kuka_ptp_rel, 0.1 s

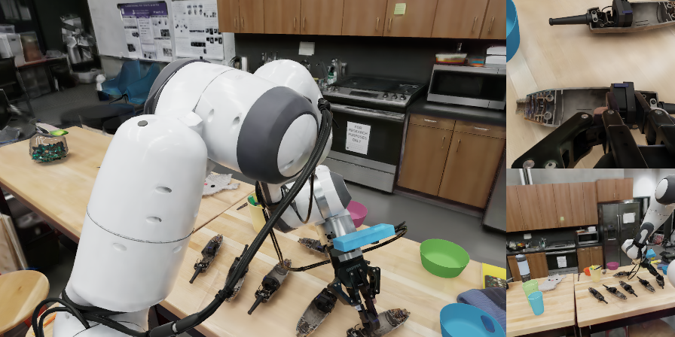R joints -32 23 23 -121 -51 109 -32, 442 -222 60, -41 -57 -71, -82 57 2, 21. Camera -125 -305 676, 76 48 -43, 52 -85 -4

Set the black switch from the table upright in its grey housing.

PTP_REL {A1 0.19, A2 -0.03, A3 -0.21, A4 -0.01, A5 0.04, A6 0.08, A7 -0.01}
GRIP(0.1)
